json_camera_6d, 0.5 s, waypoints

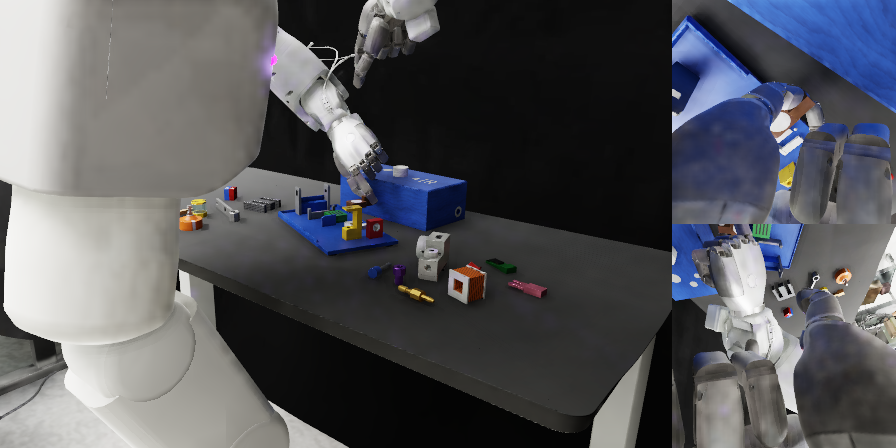R 53 -265 1021, -16 89 44, -11 42 -90, 62, tips -50 -63 199, -47 -137 199, -19 -80 96, 0 -82 92, 20 -87 81. L 68 -51 1166, 38 82 42, 52 19 -83, 9, tips -38 91 191, -37 107 192, -17 78 100, 1 80 93, 21 82 84. Camera 347, 0 -95 -30
{"right": {"position": [0.053, -0.265, 1.021], "rotation": [0.981, 0.193, -0.032, -0.112, 0.422, -0.900], "gripper": 0.062, "thumb": [-0.050, -0.063, 0.199], "index": [-0.047, -0.137, 0.199], "middle": [-0.019, -0.080, 0.096], "ring": [0.000, -0.082, 0.092], "little": [0.020, -0.087, 0.081]}, "left": {"position": [0.068, -0.051, 1.166], "rotation": [0.767, -0.536, 0.352, 0.517, 0.192, -0.834], "gripper": 0.009, "thumb": [-0.038, 0.091, 0.191], "index": [-0.037, 0.107, 0.192], "middle": [-0.017, 0.078, 0.100], "ring": [0.001, 0.080, 0.093], "little": [0.021, 0.082, 0.084]}}

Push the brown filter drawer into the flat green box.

{"right": {"position": [0.053, -0.265, 1.021], "rotation": [0.981, 0.192, -0.032, -0.112, 0.422, -0.900], "gripper": 0.064, "thumb": [-0.050, -0.064, 0.199], "index": [-0.047, -0.136, 0.198], "middle": [-0.019, -0.080, 0.096], "ring": [0.000, -0.082, 0.092], "little": [0.020, -0.088, 0.081]}, "left": {"position": [0.065, -0.046, 1.170], "rotation": [0.799, -0.525, 0.293, 0.475, 0.252, -0.843], "gripper": 0.000, "thumb": [-0.038, 0.091, 0.191], "index": [-0.037, 0.107, 0.192], "middle": [-0.017, 0.078, 0.100], "ring": [0.001, 0.080, 0.093], "little": [0.021, 0.082, 0.084]}}
